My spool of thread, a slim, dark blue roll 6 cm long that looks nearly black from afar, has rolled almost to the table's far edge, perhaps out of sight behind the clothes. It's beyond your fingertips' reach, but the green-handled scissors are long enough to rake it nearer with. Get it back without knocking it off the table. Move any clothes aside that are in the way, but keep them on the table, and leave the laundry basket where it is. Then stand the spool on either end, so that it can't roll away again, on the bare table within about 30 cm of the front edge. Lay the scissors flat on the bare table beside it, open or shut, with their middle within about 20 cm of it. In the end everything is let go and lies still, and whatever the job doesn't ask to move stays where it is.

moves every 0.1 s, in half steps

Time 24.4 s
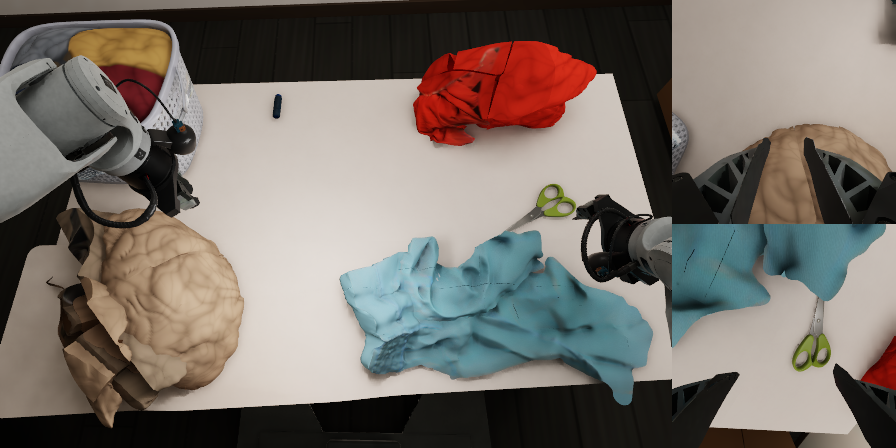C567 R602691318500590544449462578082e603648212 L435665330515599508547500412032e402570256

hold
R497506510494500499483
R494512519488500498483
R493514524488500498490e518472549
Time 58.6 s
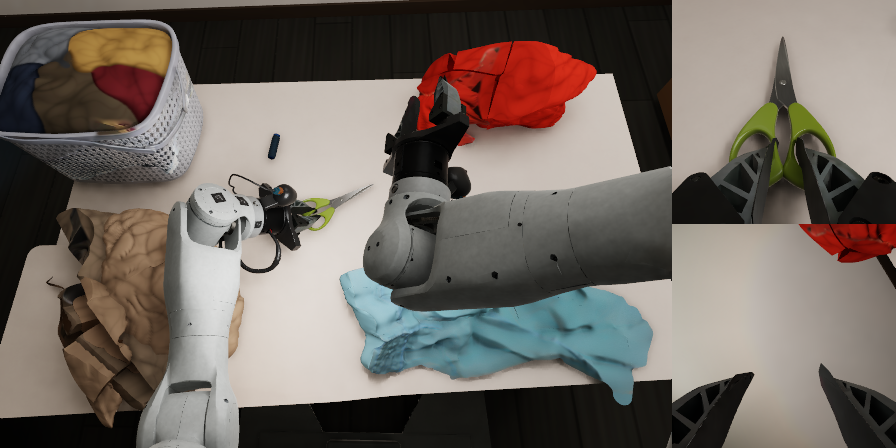C567 R529633355516506599444583504059e570571273 L482714344562571533547500412019e446663243

hold
L499500502500500500514
L499500502500500500513
L499500502500500500510
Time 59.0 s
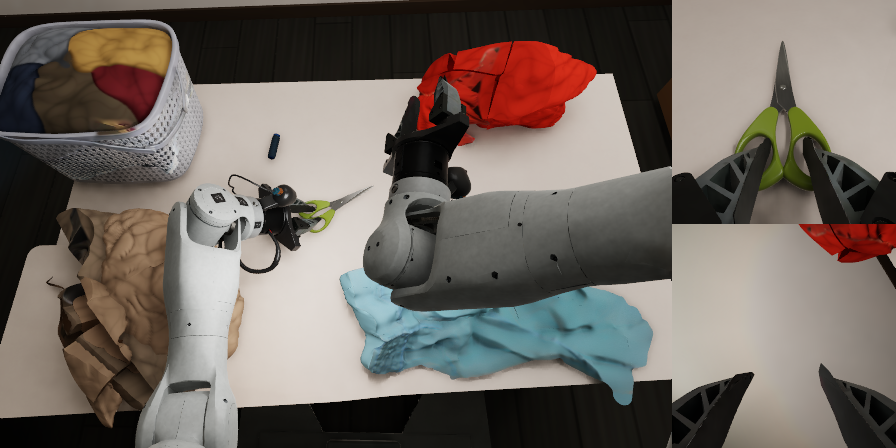C567 R529633355516506599444583504059e570571273 L481715344562571533547500412031e445663243

hold
hold
hold
L495488497
L488478493
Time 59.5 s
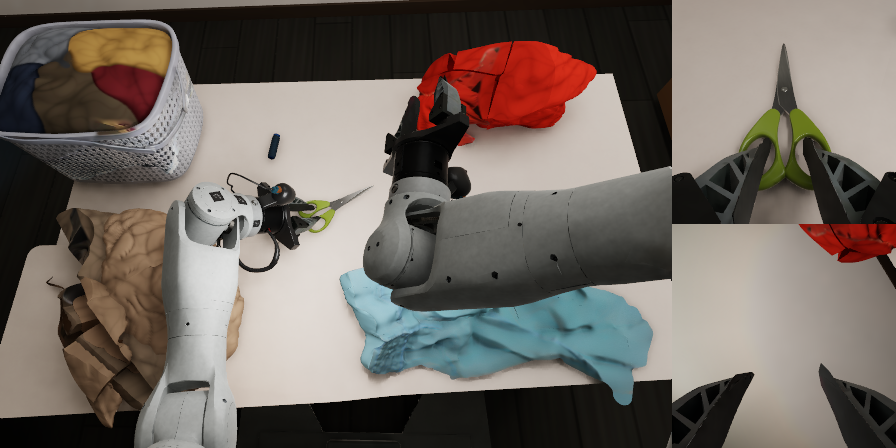C567 R529633355516506599444583504059e570571273 L481714344562571533547500412031e445663243

L484476491
L484478491
L484478491
L486478492e469500489
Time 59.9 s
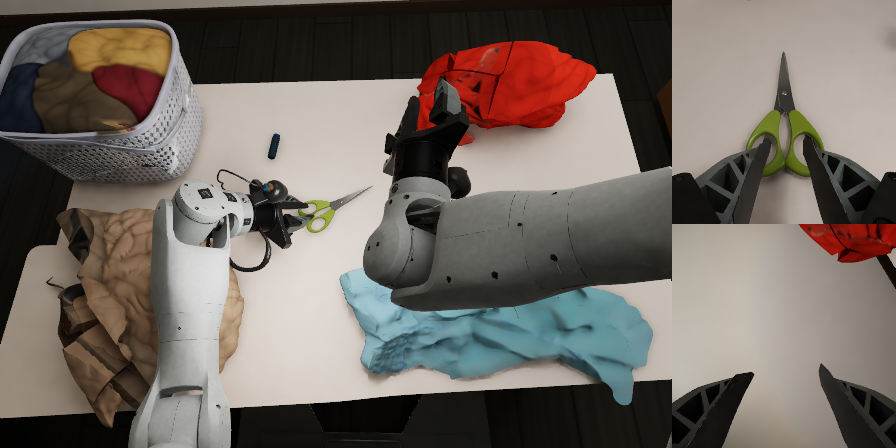C567 R529633355516506599444583504059e570571273 L478708343562571533547500412031e443663242

L489478491500500500507e466498492
L487480490499500502507
L491476492
L492474493
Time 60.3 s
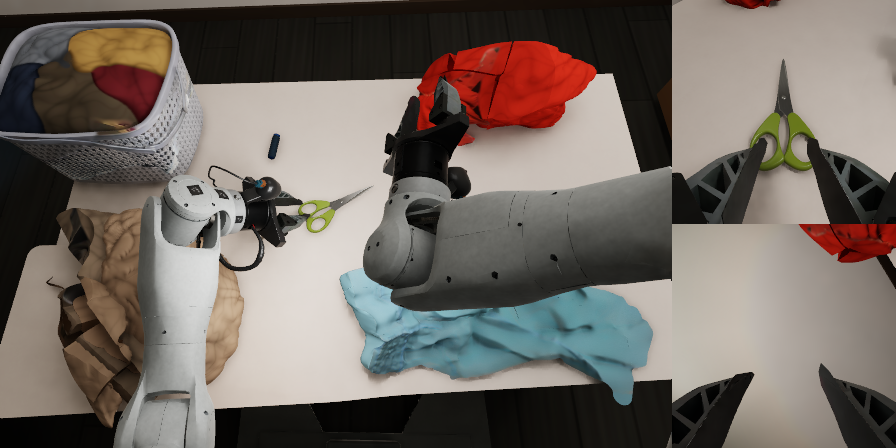C567 R529633355516506599444583504059e570571273 L476702342562571533548500412038e438662241

L491474495e470494497
L491476495e464492495
L491490495
L497498498
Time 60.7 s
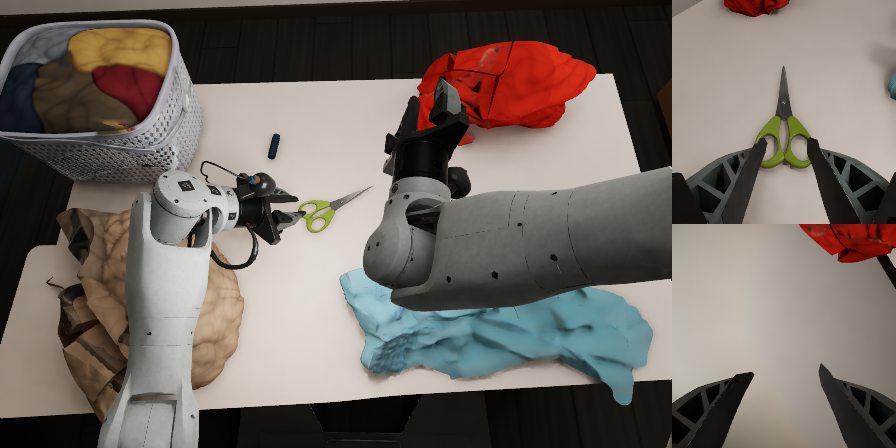C567 R529633355516506599444583504059e570571273 L475698341562571533548500412038e433662241

hold
hold
L495498509502496501500e503500502
L483494541505484499500e516500509
L470486582511468497500e532498521
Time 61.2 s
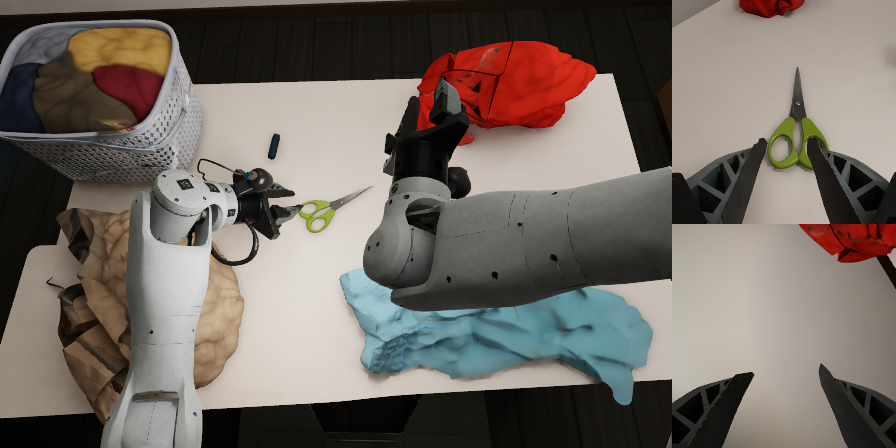C567 R529633355516506599444583504059e570571273 L473698345560571538552502414038e434662241

L456482609513454494500e547496531
L449482618512448491500e557492537
L442492614509444492500e566486542
L447502601505442491500e572482543
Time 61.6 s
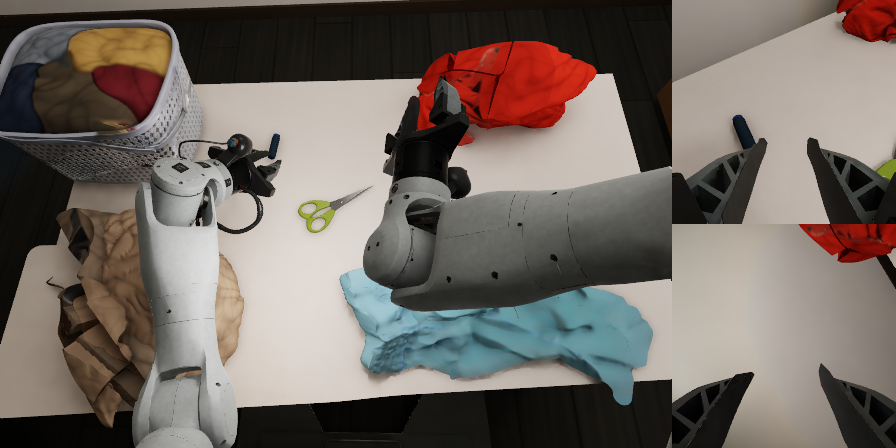C567 R529633355516506599444583504059e570571273 L459697371539564566583506445038e447660249

L463516580499446490500e573478542
L482526559495452493500e570474538
L499530538492460493500e565472532
L515530522491470495500e555474525
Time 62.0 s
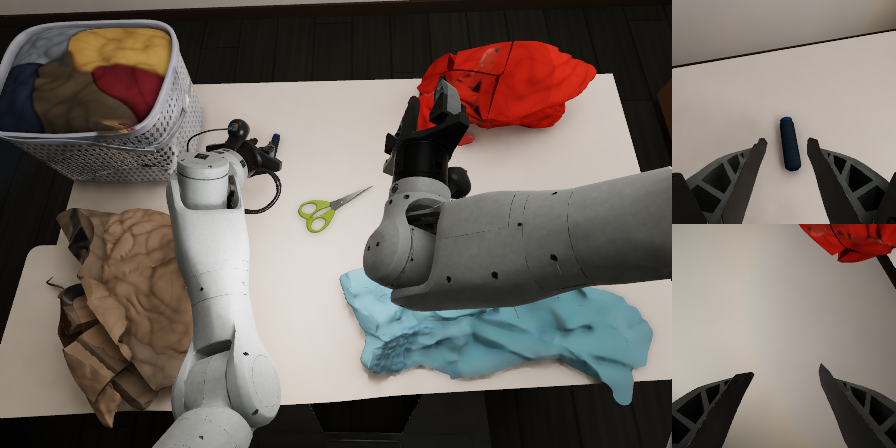C567 R529633355516506599444583504059e570571273 L454703381517566573597503475038e459655256

L520526514491480495500e542478519
L519516506495490497500e525486512
L510504503e511494504
L504500500
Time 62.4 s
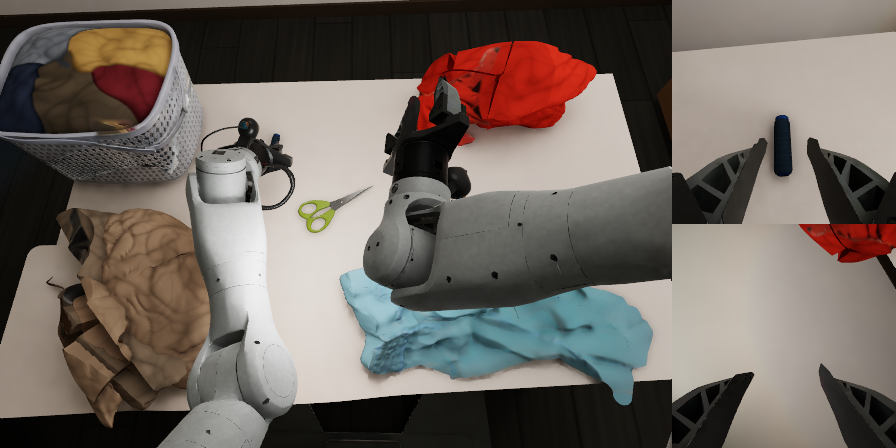C567 R529633355516506599444583504059e570571273 L456706383513568572598501482038e464652258

hold
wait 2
L502512504
L502522508
L501520507498498499500
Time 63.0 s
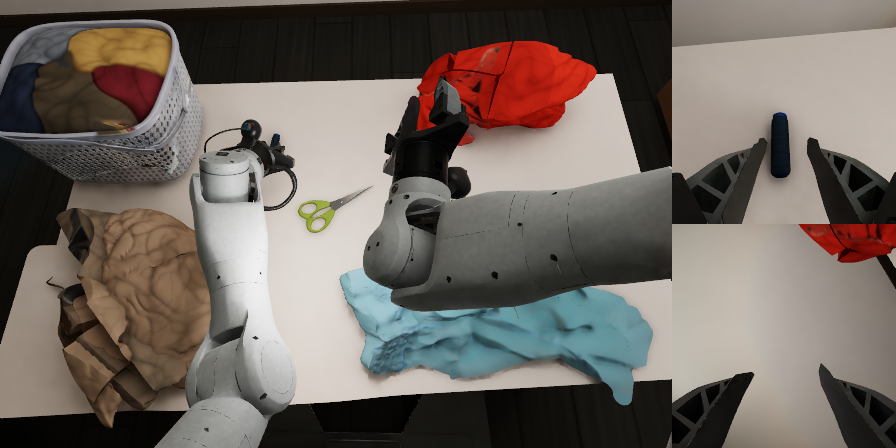C567 R529633355516506599444583504059e570571273 L457709383513568572598500482038e464652259

L498518508
L500520509
L499518506
L498518508
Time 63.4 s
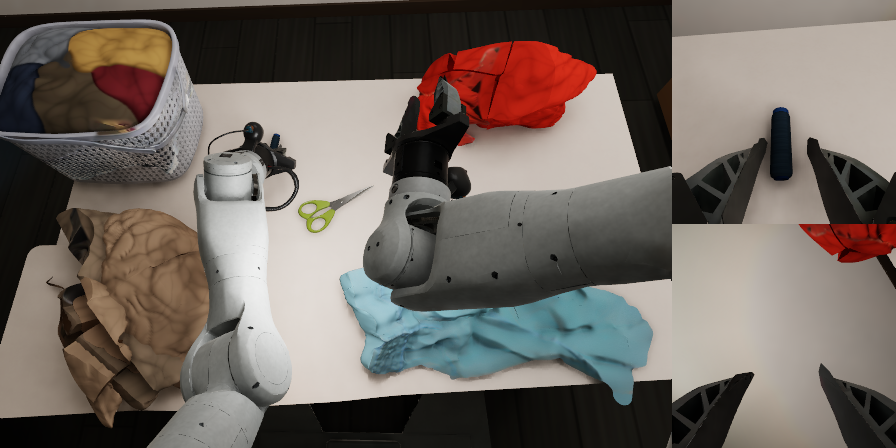C567 R529633355516506599444583504059e570571273 L457713385512569572599500483038e462650261

L499520511
L499518506
L498508503
hold
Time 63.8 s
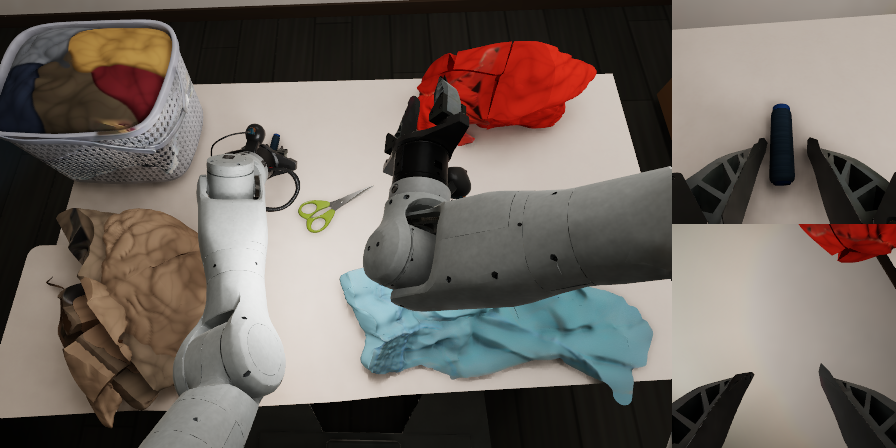C567 R529633355516506599444583504059e570571273 L457715386512569572599500483038e461648263

L499498502501498498462
L499498502501498498462
L500500500500500500477
L500500500500500500486
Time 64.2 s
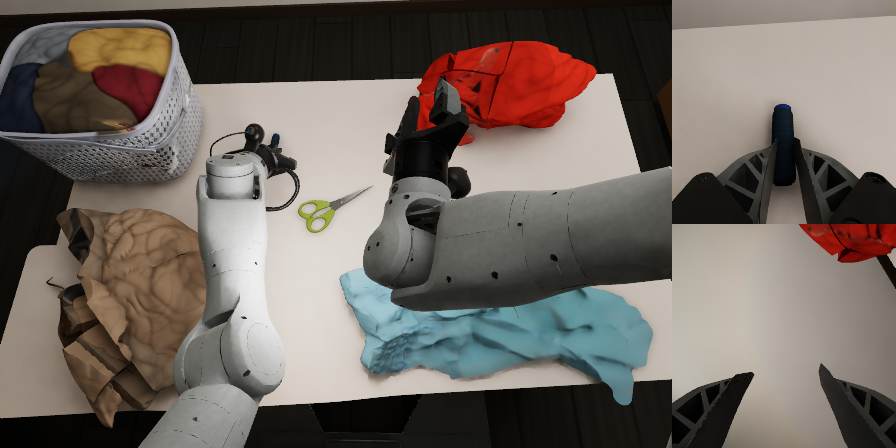C567 R529633355516506599444583504059e570571273 L457715386512569572599500484015e461648263

L500500500500500500486
L500500500500500500486
L500488500
L499476497
L502472497
L503476495
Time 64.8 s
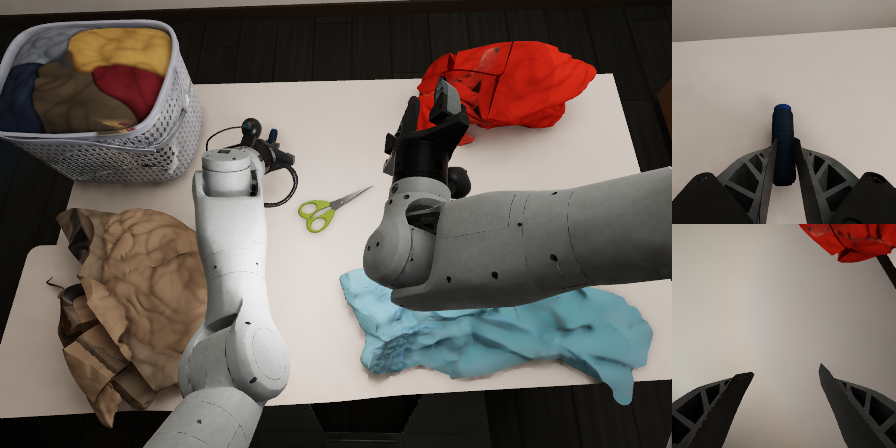C567 R529633355516506599444583504059e570571273 L456710386512568572599500484015e462649262

L503474495
L501474494
L501474494
L501480494
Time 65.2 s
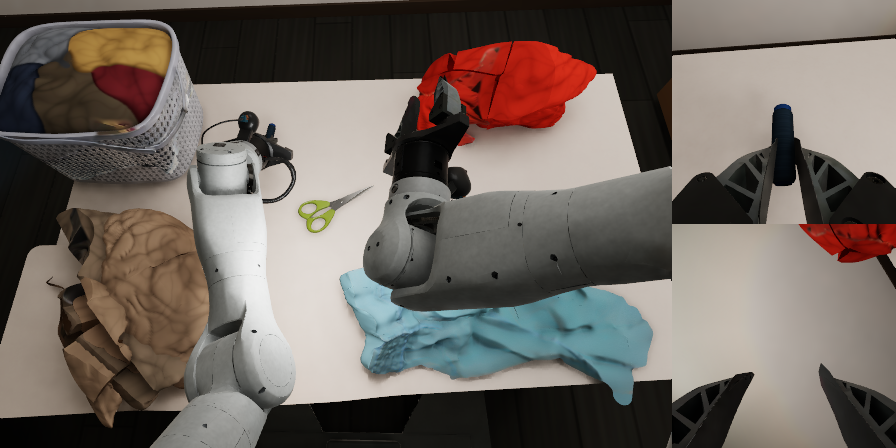C567 R529633355516506599444583504059e570571273 L456705385512568572599500484015e464650261

L502492497e493508492
L502502497e492508493
L496506495
L498506496
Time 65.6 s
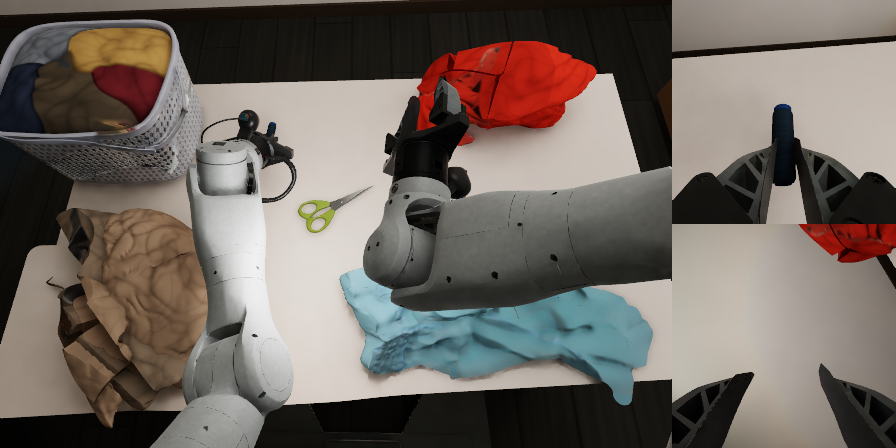C567 R529633355516506599444583504059e570571273 L457704385512568572599499484015e463651260

L499504497
L499504497
hold
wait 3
L495496501502502504490e500504496
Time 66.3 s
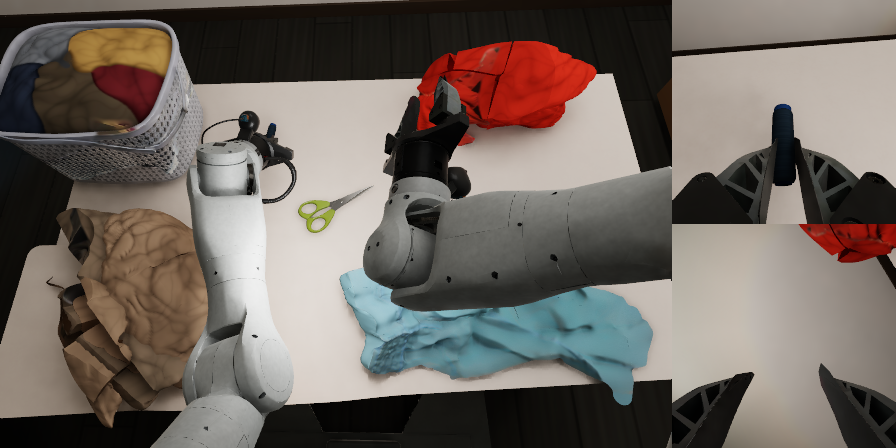C567 R529633355516506599444583504059e570571273 L456704385512568572599500483015e463652259

L486484501510510515490e495512488
L480470498518522529490e492524474
L481462489523534541490e485532462
L494462474523546552490e481538452
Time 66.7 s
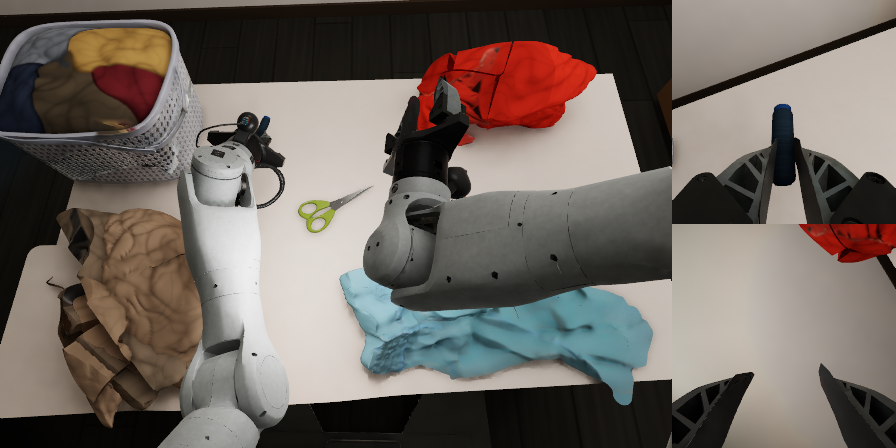C567 R529633355516506599444583504059e570571273 L453697385511561578593522470015e462655255

L512470451519556564490e478542441
L530488427510564570490e476542433
L538506404500568576490e474540428
L536522385494566579490e475536423
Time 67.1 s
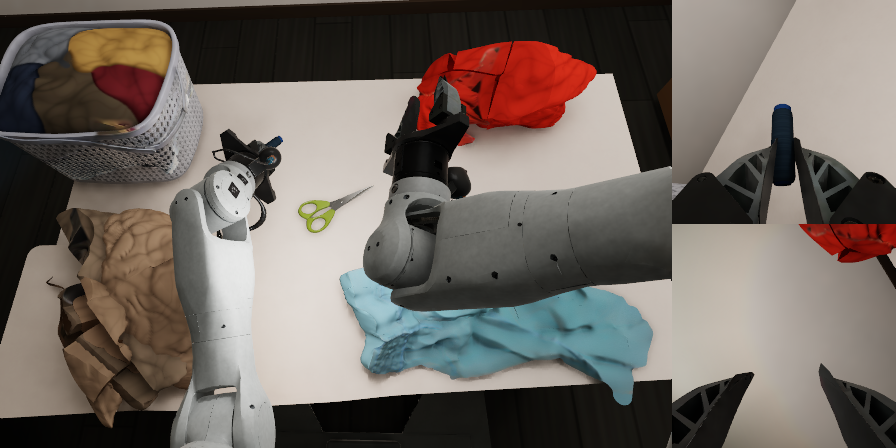C567 R529633355516506599444583504059e570571273 L459693369517563576539566436015e456664241

L527532375488562578490e476532422
L512538371482556575490e475524426
L497530381482546568490e479518433
L488520396483534557490e483512442
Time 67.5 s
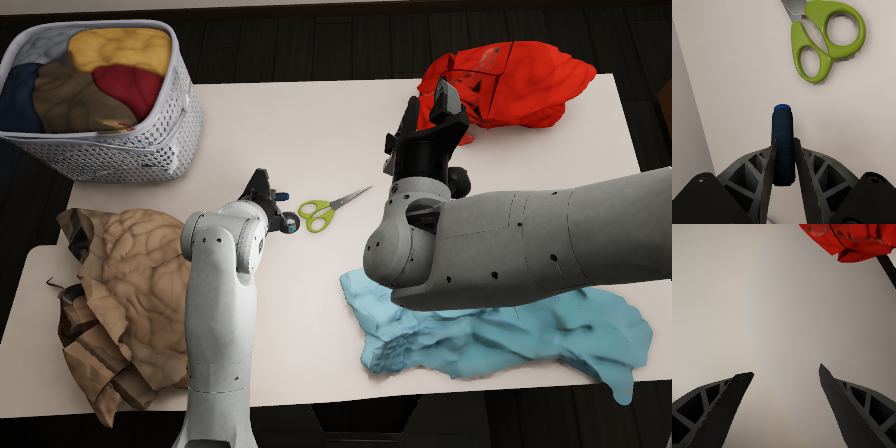C567 R529633355516506599444583504059e570571273 L461699344505578563476562425015e452668227

L487510421487526543490e486508455
L492506454493514524490e491504472
L497504482498504508490e496502486
L499502493
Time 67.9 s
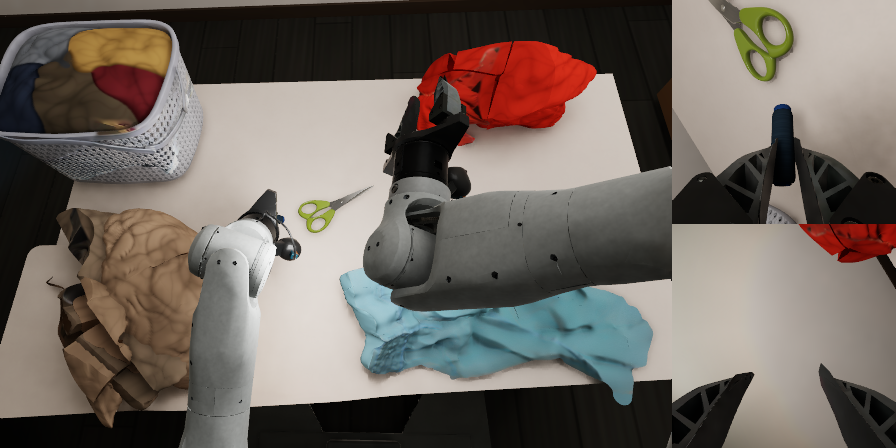C567 R529633355516506599444583504059e570571273 L459700336499581559461554426015e450669222

L499500497
hold
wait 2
L502502497499508511490e494500499
L512508486499528534490e483500493
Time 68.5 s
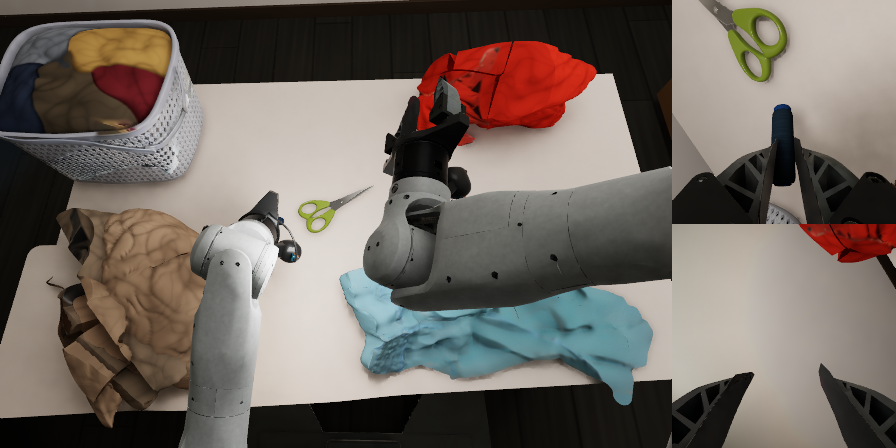C567 R529633355516506599444583504059e570571273 L459700336497581559457552426015e450669222

L527512474500550560490e469500485
L536516461499562575490e461500480
L538516453495564578490e458498481
L536514454495556566490e463496484
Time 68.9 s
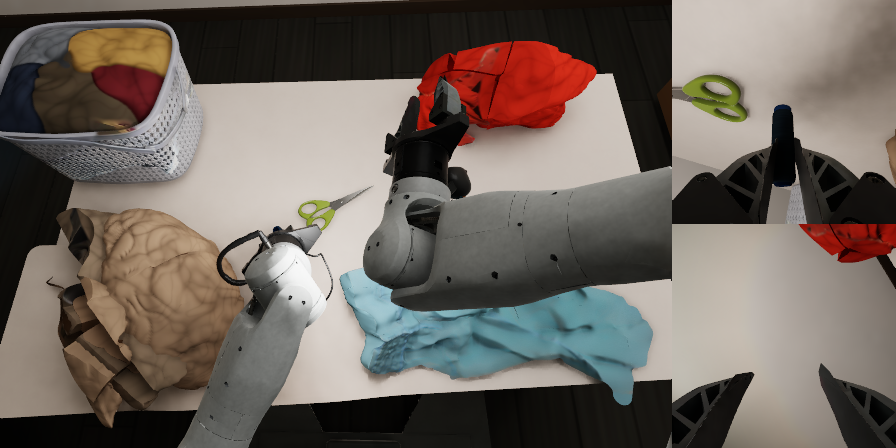C567 R529633355516506599444583504059e570571273 L465702329482576562413517454015e443669219

L523510467497536542490e475498488
L511506485500516516490e488498493
hold
hold
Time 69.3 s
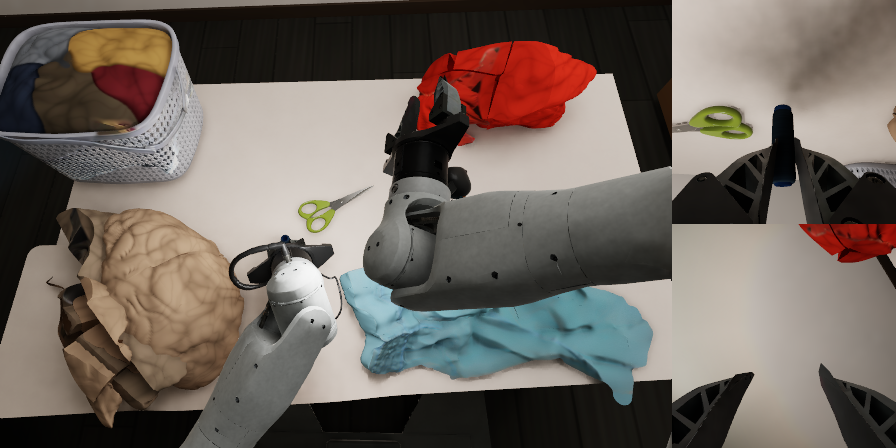C567 R529633355516506599444583504059e570571273 L468703325478573565405500468015e440669217

hold
hold
L502504501
L502508501
L500512500
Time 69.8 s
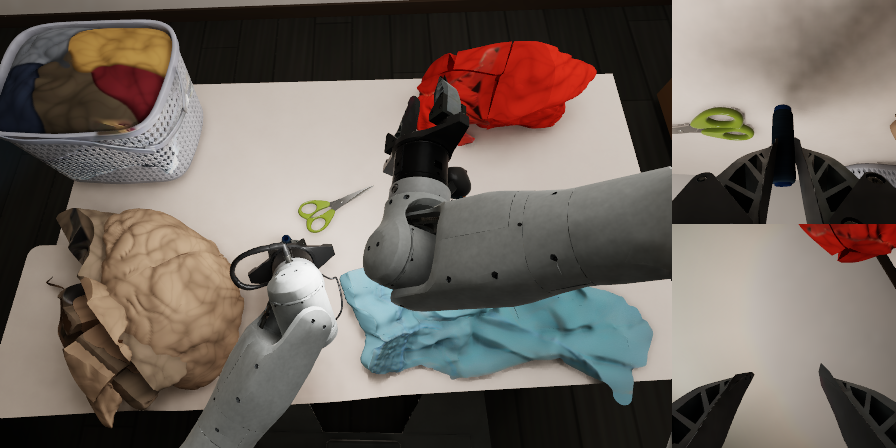C567 R529633355516506599444583504059e570571273 L468704325478573565405500469015e440669217

L498512499
L498510499e515504490
L498508499e518504489
L499510497
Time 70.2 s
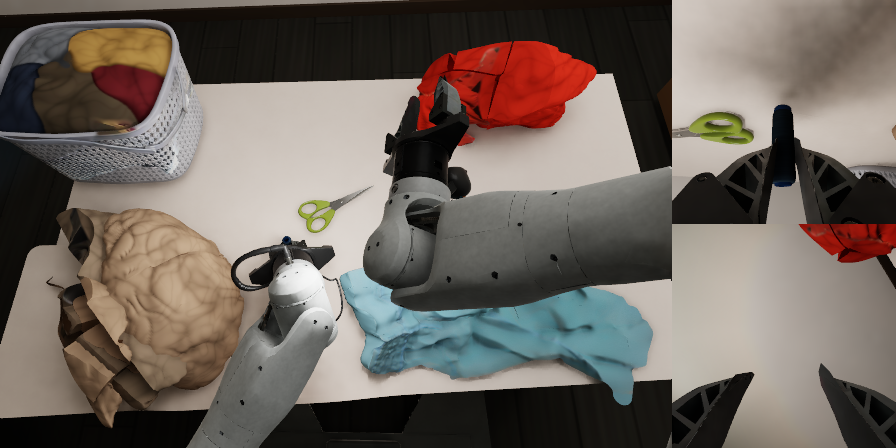C567 R529633355516506599444583504059e570571273 L468706325479573565405500469015e441669216

L498508499
L497508501
L499508502
L498508499
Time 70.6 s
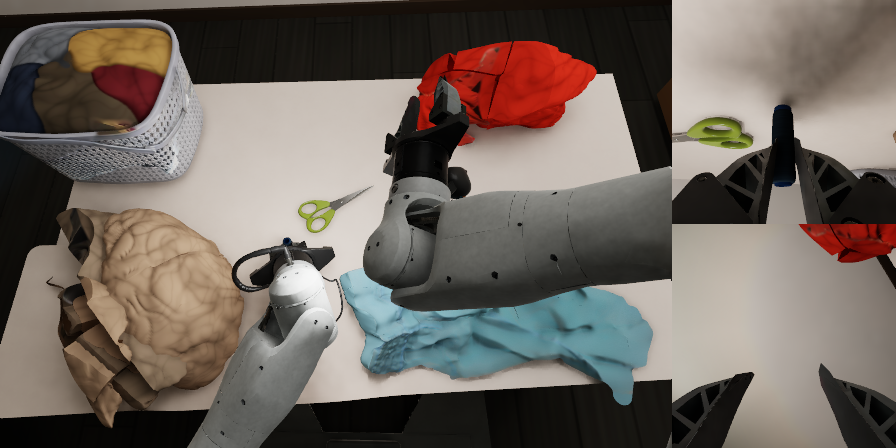C567 R529633355516506599444583504059e570571273 L468707325478573565405500469015e441669215

L500506500
L500506500e513502494
L500506500e513502494
L499508497
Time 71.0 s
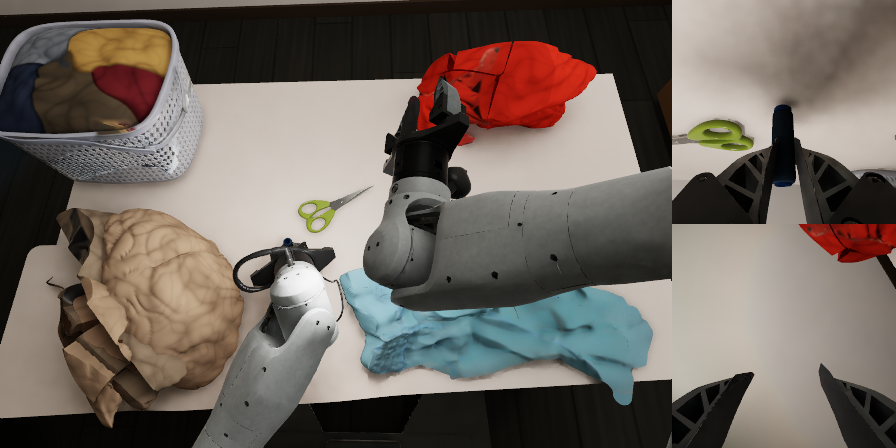C567 R529633355516506599444583504059e570571273 L468708325479573565405500469015e443669215

L498508499
L497508501
L497506501
hold
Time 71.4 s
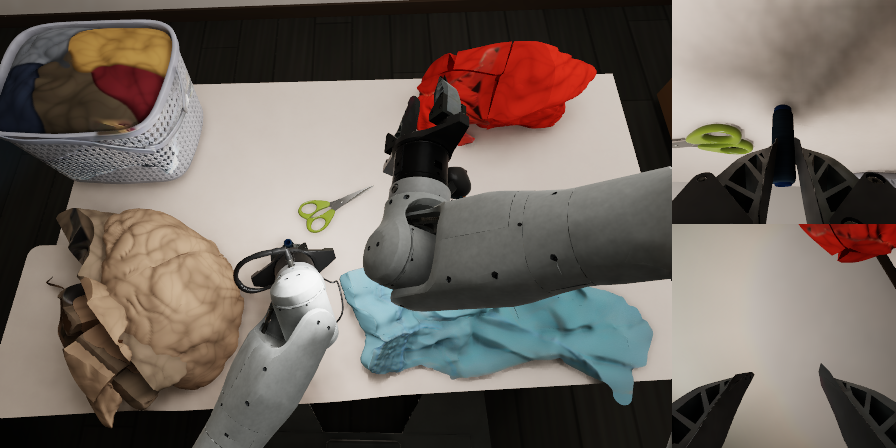C567 R529633355516506599444583504059e570571273 L468709325479573565405500469015e443669214

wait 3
L498502499500498500536
L498502499500498500536
L500500500500500500527
L500498500500500500507
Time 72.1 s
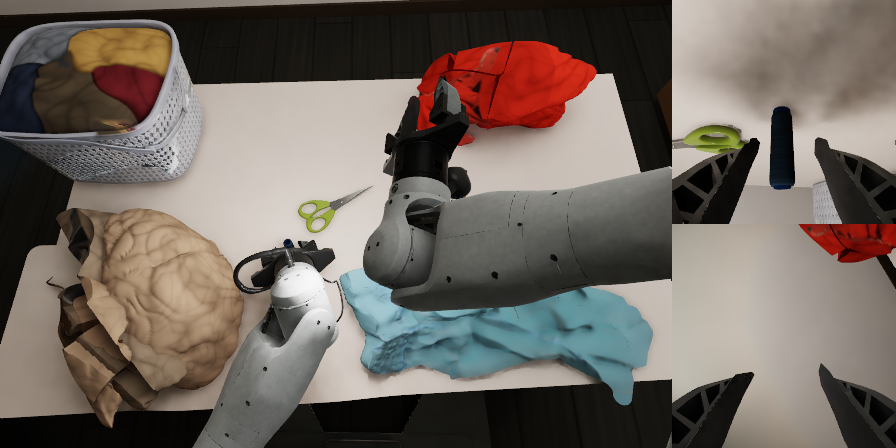C567 R529633355516506599444583504059e570571273 L468709325478573565405500468049e443669214

hold
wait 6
L502490497
L503478490
L507474488
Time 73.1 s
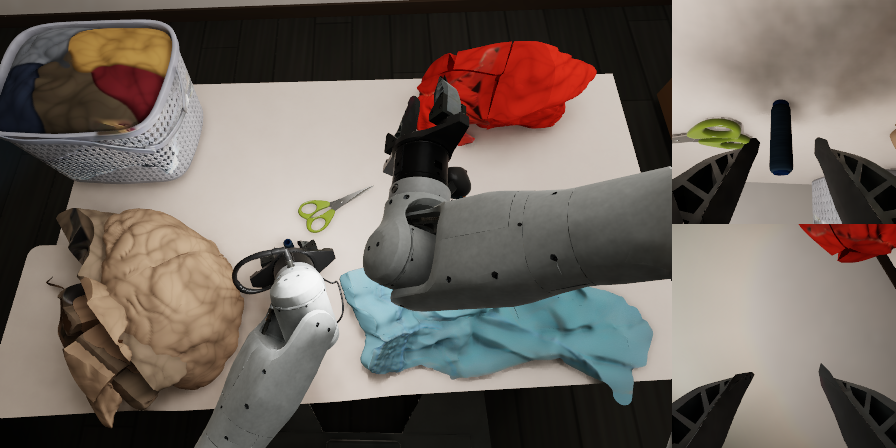C567 R529633355516506599444583504059e570571273 L468706324478573565405499468049e443670214

L505474487
L505474487
L505480491
L504480493
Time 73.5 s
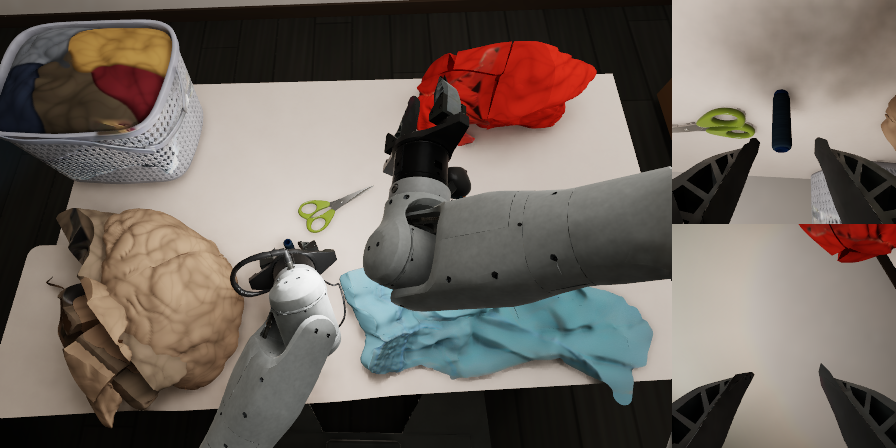C567 R529633355516506599444583504059e570571273 L469702322478573565405500468049e444670212

L503476490
L505474491e522502490
L505474491e525502489
L506474490
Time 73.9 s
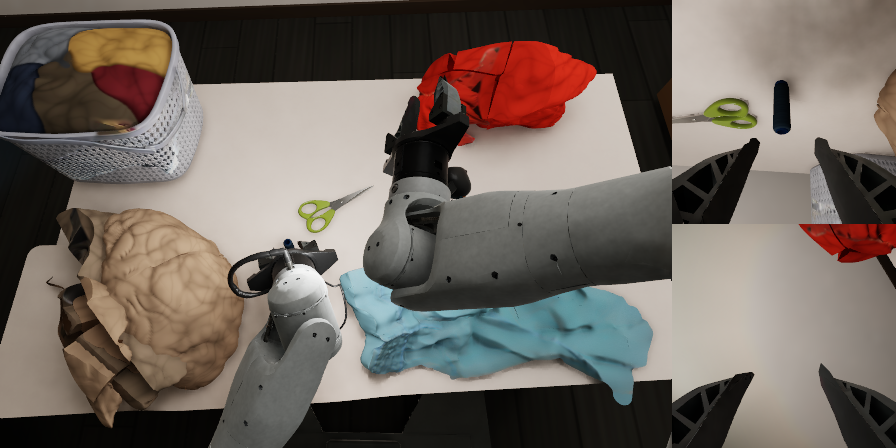C567 R529633355516506599444583504059e570571273 L470696320478573565405499468049e448670211

L502480492
L504480493
L502476492
L504472493
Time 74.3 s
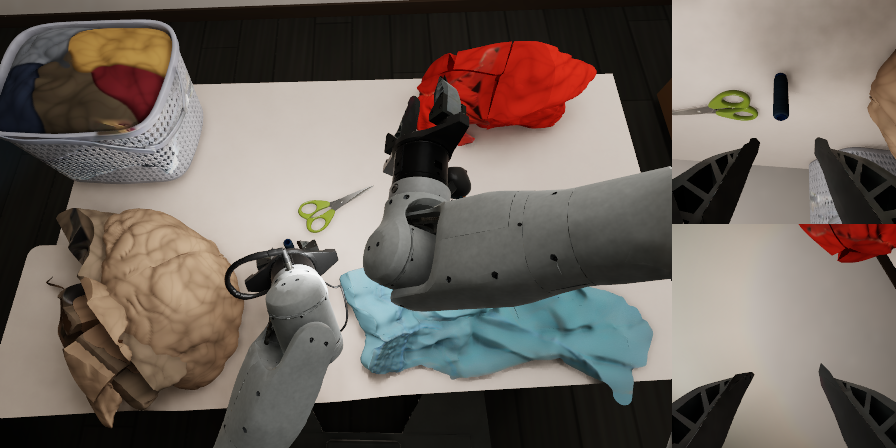C567 R529633355516506599444583504059e570571273 L470691318478573565405499468049e450670210

L504472493
L504472493
L503478495e528500495
L503490499e522500494
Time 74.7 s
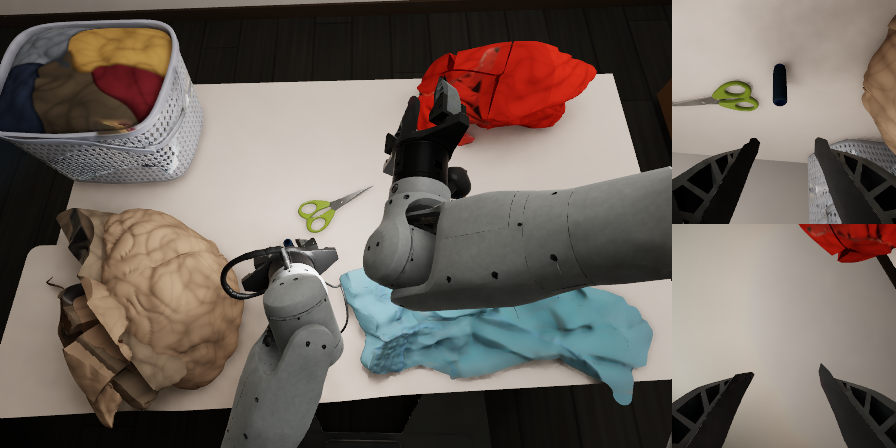C567 R529633355516506599444583504059e570571273 L470686317478573565405499468049e454670209

L503498499
L501500498
hold
hold
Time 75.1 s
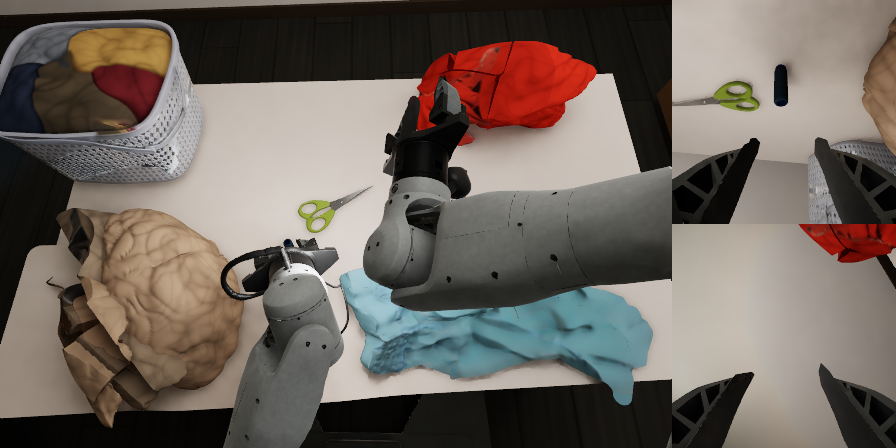C567 R529633355516506599444583504059e570571273 L470686317478573565405500468049e455670209

hold
hold
hold
hold
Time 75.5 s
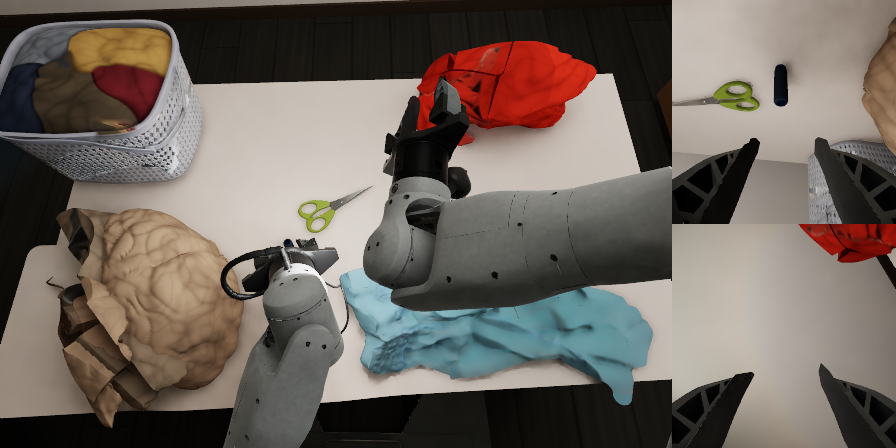C567 R529633355516506599444583504059e570571273 L470686317478573565405500468049e455670209

hold
hold
hold
hold
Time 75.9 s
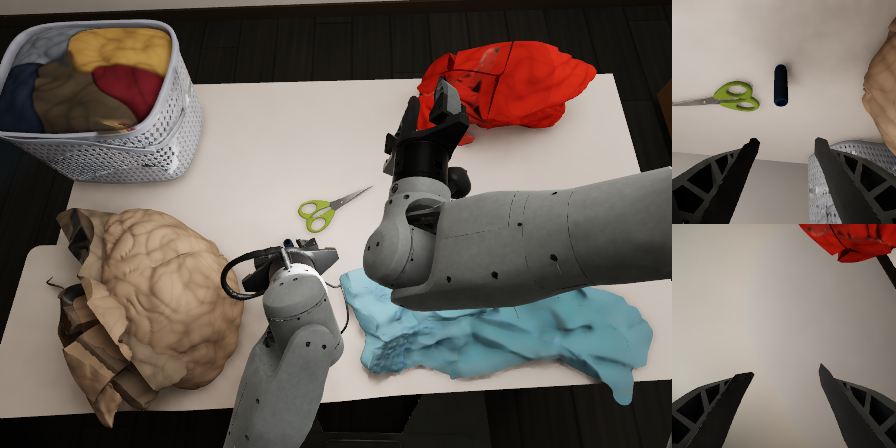C567 R529633355516506599444583504059e570571273 L470686317478573565405500468049e455670209

hold
hold
hold
hold
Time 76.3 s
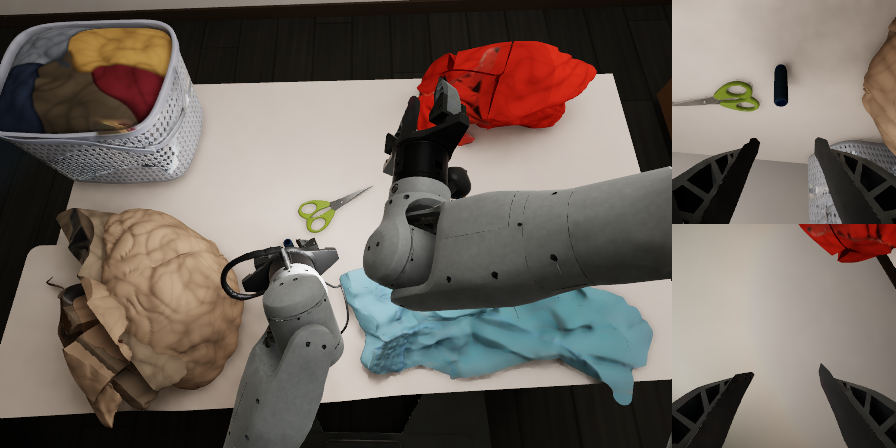C567 R529633355516506599444583504059e570571273 L470686317478573565405500468049e455670209

done
